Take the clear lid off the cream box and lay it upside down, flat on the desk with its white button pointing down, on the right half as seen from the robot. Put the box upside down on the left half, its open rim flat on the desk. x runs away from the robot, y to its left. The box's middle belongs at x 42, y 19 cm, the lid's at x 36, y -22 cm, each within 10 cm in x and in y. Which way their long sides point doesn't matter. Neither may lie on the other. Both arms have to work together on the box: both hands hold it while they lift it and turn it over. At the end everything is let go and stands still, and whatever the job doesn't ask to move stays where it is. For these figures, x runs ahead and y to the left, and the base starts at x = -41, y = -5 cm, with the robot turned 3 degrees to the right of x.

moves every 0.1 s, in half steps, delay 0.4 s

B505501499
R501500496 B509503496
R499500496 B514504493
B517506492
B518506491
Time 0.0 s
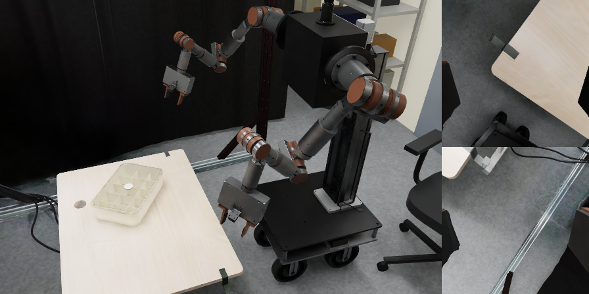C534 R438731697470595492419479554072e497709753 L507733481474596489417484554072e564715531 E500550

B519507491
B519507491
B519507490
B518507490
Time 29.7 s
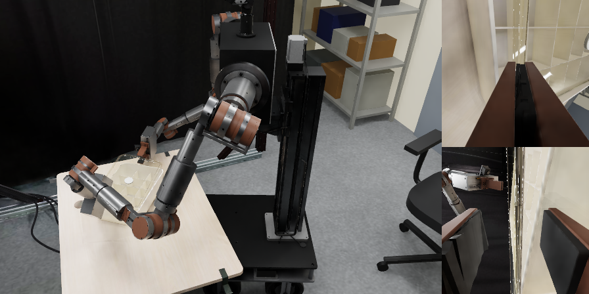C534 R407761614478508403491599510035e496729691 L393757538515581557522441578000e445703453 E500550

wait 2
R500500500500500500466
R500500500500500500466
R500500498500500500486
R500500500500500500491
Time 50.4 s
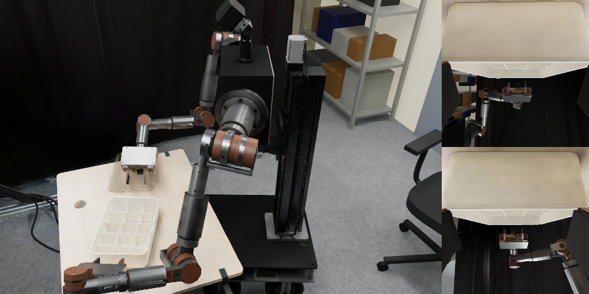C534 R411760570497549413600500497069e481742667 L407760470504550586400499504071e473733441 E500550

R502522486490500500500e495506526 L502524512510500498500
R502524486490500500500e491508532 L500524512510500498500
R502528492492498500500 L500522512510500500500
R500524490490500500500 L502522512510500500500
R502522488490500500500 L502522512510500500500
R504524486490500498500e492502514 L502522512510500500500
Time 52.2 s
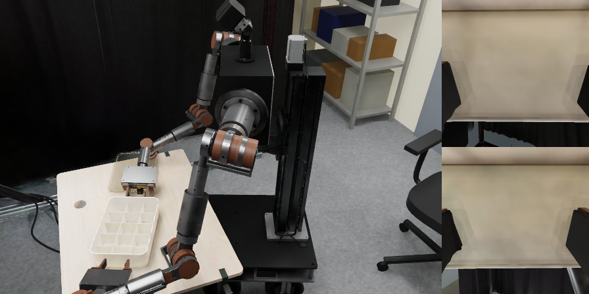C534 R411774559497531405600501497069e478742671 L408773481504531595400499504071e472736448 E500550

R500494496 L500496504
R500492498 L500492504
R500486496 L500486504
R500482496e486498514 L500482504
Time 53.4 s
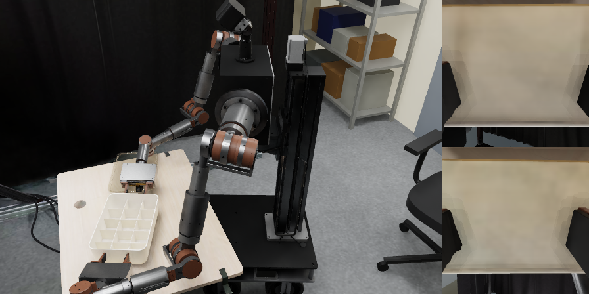C534 R411769558497532405600501497069e473741675 L408767482503532595400499503071e474738449 E500550

R500496494 L500498506
R500496494 L500498506 B500500495
R502496494 L502500506 B500500494
R500496494 L500498506 B500500494
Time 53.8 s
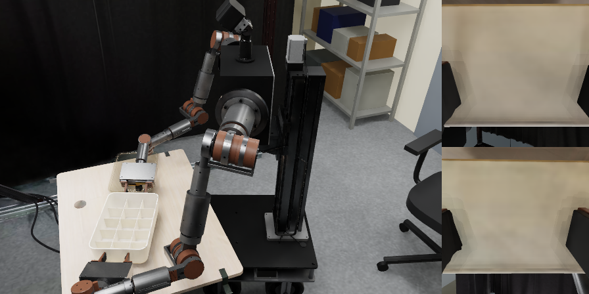C534 R411768557497532405600502498069e473741675 L409766481502532595400499503071e475738449 E500550

R500496494 L500498506 B500500493
R500496494 L502498506 B500500492
R500496494 L500498504 B500500492
R500496494 L500500506 B500500491
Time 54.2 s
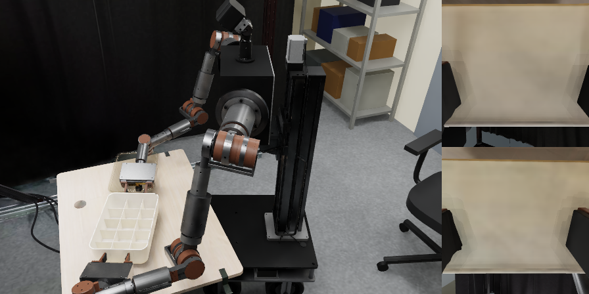C534 R411768557498532405600502498069e472741675 L410766481502532595400499502071e476738448 E500550

R500496494 L502500506 B500500490
R502496494 L502498506 B500500489
R502496494 L500498506 B500500488
R500496494 L500498506 B500500487
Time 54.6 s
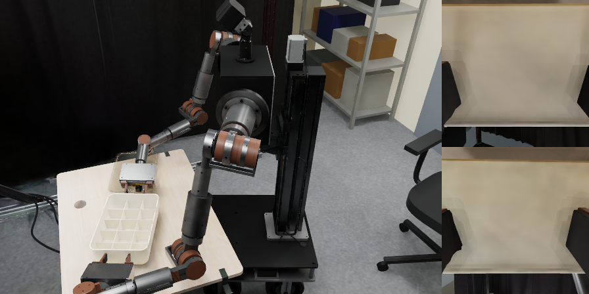C534 R411768556498532405600502499069e472741675 L410766480501532595400499502071e477738448 E500550

R500496494 L500498506 B500500486
R500496494 L500498506 B500500485
R500496494 L502498506 B500500485
R500496494 L500500506 B500500485
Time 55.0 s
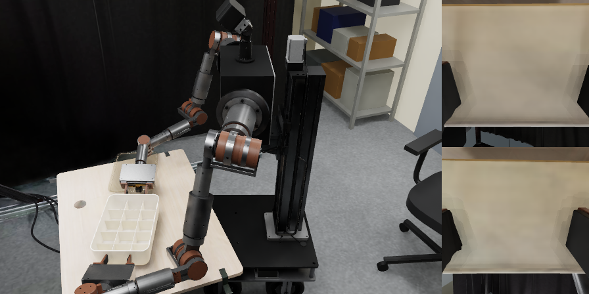C534 R411768555499532405600502499069e471741674 L411766479501532595400499501071e478738448 E500550

R500496494 L500500506 B500500486
R500496494 L500498504 B500500487
R500494494 L502498506 B500500488
R500496494 L500498506 B500500489
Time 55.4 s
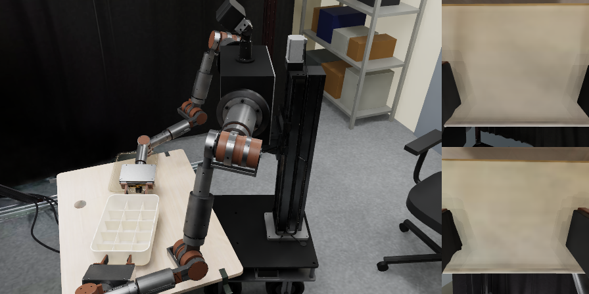C534 R411768555499532405600502500069e471741674 L411766479501532595400499501071e478738448 E500550

R500496494 L500498506 B500500489
R502490496498500504500 L502494504502500506500 B500500489
R502484496496500510500 L502488504502500512500 B500500487
R504478496494500520500 L504480504504502520500 B500500486
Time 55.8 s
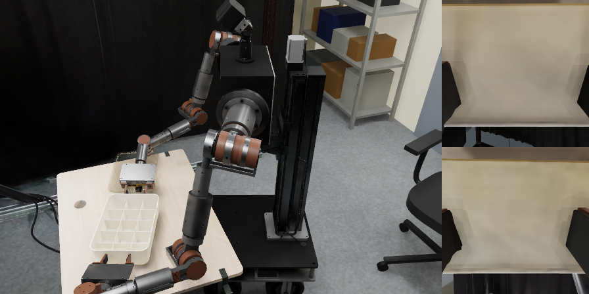C534 R411768555499532405600502499069e472741675 L411766480501532595400499501071e477738448 E500550

R504474496494500526500 L504476502508502528500 B500500485
R508472494494498530500e508506516 L506474502508500532500 B500500483
R508470494492498532500e506506516 L508472502508500532500 B500500482
R506480496496498520500 L506480502506502520500 B500500481
R508480496496498520500 L506482502506502522500 B500500480
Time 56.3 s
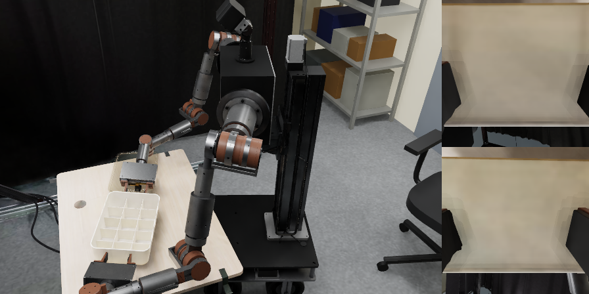C534 R412764554496529404599514500069e473742675 L412763479497530595401487501071e480739448 E500550

R508472494492496532500 L508476500507502534500 B500500479
R506482496494498520500 L506482502504502522500 B500500479
R508484494496498518500 L506484500504502522500 B500500479
R510476494494496530500 L510478500505502532500 B500500479
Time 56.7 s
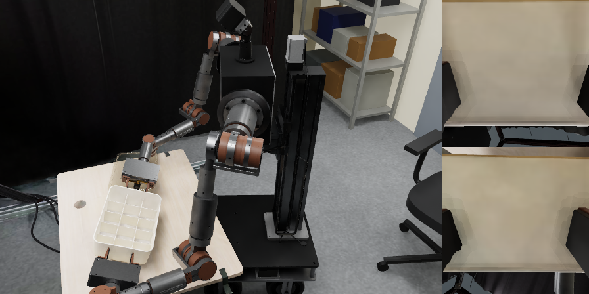C534 R413759553492524403594534501069e474744677 L414758478491524597405468500071e484740450 E500550

R512474494491494536500e502500506 L512476498507504536500 B500500479
R512476494493492536500e498500504 L512476498507504538500 B500500478
R512478492493492534500 L512478498505504538500 B500500478
R510478492493494536500 L512482498505504536500e512500492 B500500477
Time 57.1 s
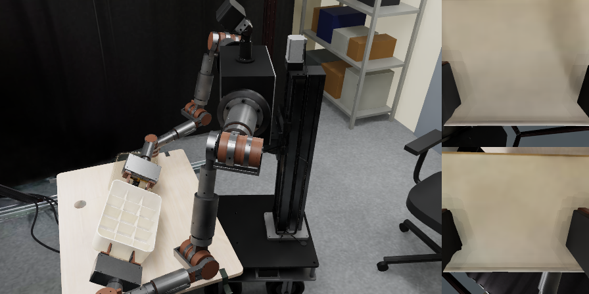C534 R413755552490518402585552501069e476745677 L416754478489519598414449500071e486741451 E500550

R512482494493492536500 L514484496505506536500e512498488 B500500477
R512484494493490534500 L516486496503506536500 B500500479
R510488494493492536500 L514488498503506536500 B500500480
R510488492496492536500 L514490496504506536500 B500500481
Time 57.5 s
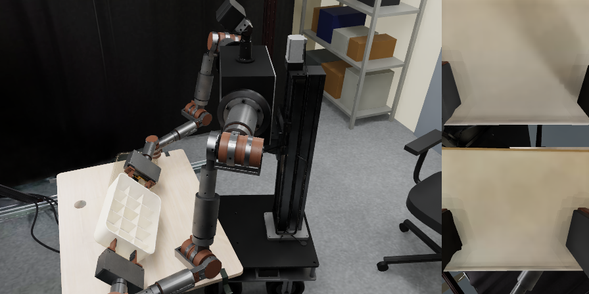C534 R416749551492509401565576502069e477745677 L419749477487510599435424499071e488742452 E500550

R512492492496490536500e484494500 L514494496501504536500e510496486 B500500479
R512494492495490536500e480492500 L514496496501504536500e514494480 B500500477
R512496490497490536500 L518498496501508536500 B500500474
R512496490495490536500 L516498496499508536500 B500500471
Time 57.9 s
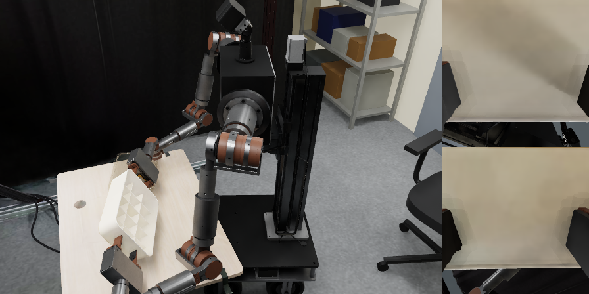C534 R417747550496504400546589502069e477744676 L421746476490505599454411499071e489742451 E500550

R512496490495490536500 L514498496499506536500 B500500468
R513496486497490536500 L514498497499506536500e511492478 B500500465
R513498489498488536500 L514498495496506536500e515488471 B500500463
R511498488496488536500 L518502493496508536500 B500500461
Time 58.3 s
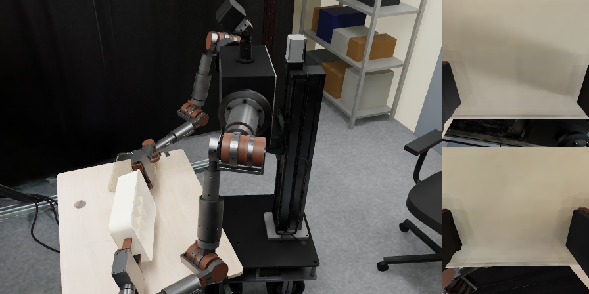C534 R420746547504501400520598501069e472743674 L427746473491501600481402500071e493741448 E500550

R511500489496490538500 L514502495496506536500 B500500459
R511500489498490536500 L512500495494506536500 B500500457
R511500491498490536500e472488502 L514500495494506536500e516488473 B500500455
R511500491498490536500e472488502 L514500495494506536500e522486469 B500500453
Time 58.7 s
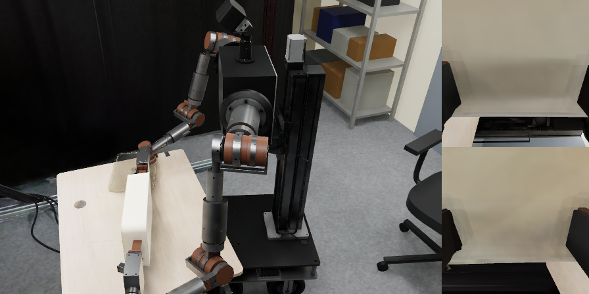C534 R424746544516500401488599499069e467741671 L433746469495502600512401502071e497740443 E500550

R511502491500490536500 L516504495492506534500 B500500451
R511502491499492538500 L512504497492506536500 B500500450
R511504491499492538500 L512506497490506535500e515492483 B500500448
R509506491499490536500 L512508497489504535500e524490478 B500500447
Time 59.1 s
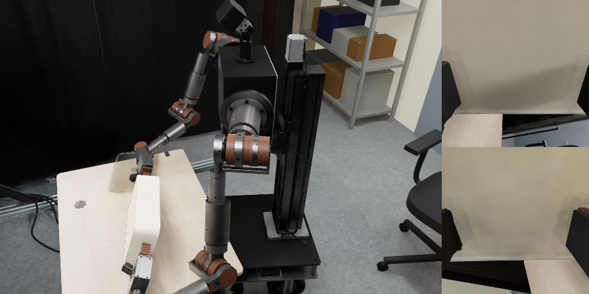C534 R426746542522503403465594495069e462739670 L437746467497505600535407506071e500739441 E500550

R507510488499492536500 L514510497489506535500 B500500446
R507510488501492536500 L512512497489506535500 B500500446
R509514489501492536500 L510514497489504535500 B500500447
R505514488499494536500 L510516497487504535500e527494490 B500500447
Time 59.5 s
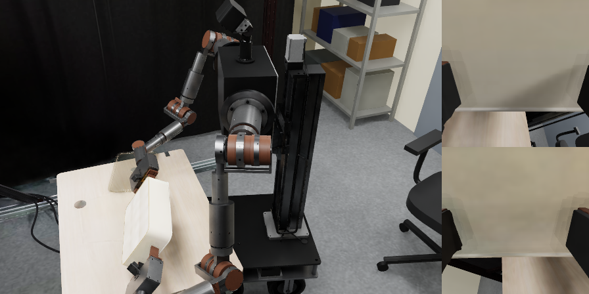C534 R429748540528510405440580491069e458738669 L441747465498511599559420510071e504737438 E500550

R507516490501494536500 L510518499487504535500e531494488 B500500448
R507518490501494536500 L512520499488504533500 B500500448
R505520490501496536500 L508522499487502535500 B500500449
R505522490501496536500 L506522498488502535500 B500500450
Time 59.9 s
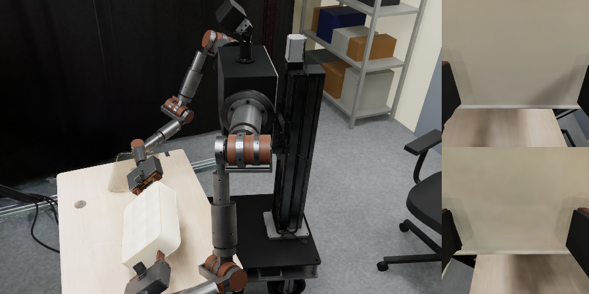C534 R431751539530519406421560487069e455736669 L443751464497519598579440514071e507737437 E500550

R505522490502498536500 L506524500488502535500 B500500451
R505524490502498534500 L506524500486502535500e529506512 B500500452
R504522492502498534500e496500508 L506526502486502533500e531506514 B500500454
R503522490502498536500e498500508 L506528500486500535500 B500500455
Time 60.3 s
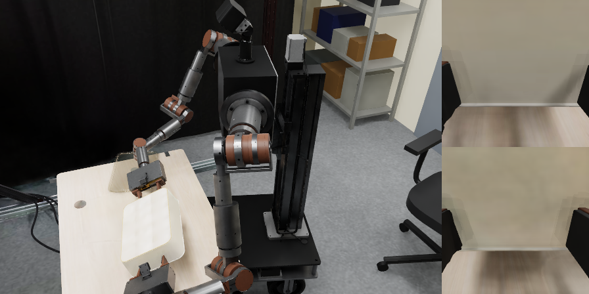C534 R431756539526528408407534484069e455736671 L444755464494528596592464516071e511738438 E500550

R502522492502500534500 L504524500488500531500 B500500456
R502520492500500530500 L502522502490500529500 B500500456
R504514494501500520500 L500516504493500522500 B500500456
R502510494501500514500 L502512504495500516500 B500500456
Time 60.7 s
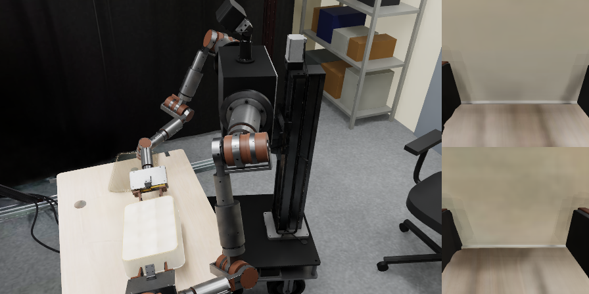C534 R431762539518536409402507484069e456737674 L444761464487536593598492517071e515739441 E500550

R502512496500500508500 L502514504498500508500 B500500456
R502516496 L502520502 B500500455
R504518498 L500520502 B500500454
R504518498 L500520502 B500500454
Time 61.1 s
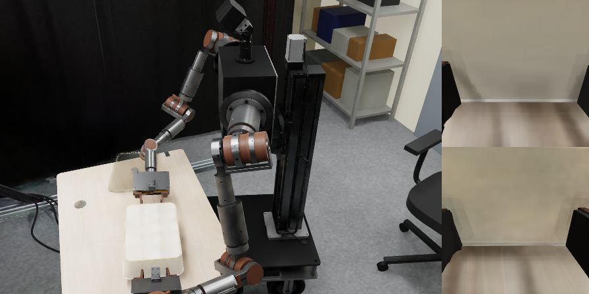C534 R431767539510540409402487484069e457738675 L444765464480539590598511517071e518741445 E500550

R502514500 L500518502 B500500454
R500510500 L500514500 B500500455
R500508500 L500512500 B500500455
R502510500 L500510500 B500500457
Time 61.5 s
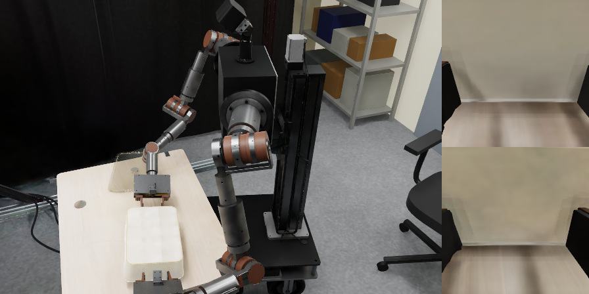C534 R431771539509541409403485483069e459739675 L444770463479540589598514517071e519742446 E500550

R502510500 L500510500 B500500461
R500508500e494496504 L500510500 B500500469
R500506502e494496504 L500508498 B500500479
R500508502 L500508498 B500500489
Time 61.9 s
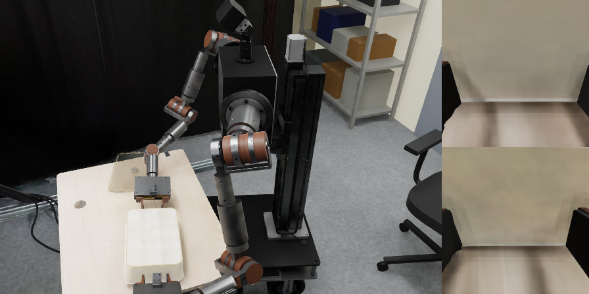C534 R430773540508540409402485484069e461739675 L443773465480539590598514516071e517742447 E500550

R500508504 L500508498 B500500494
R500506504 L500508494
R500504510 L500504490
R498504514 L500502486
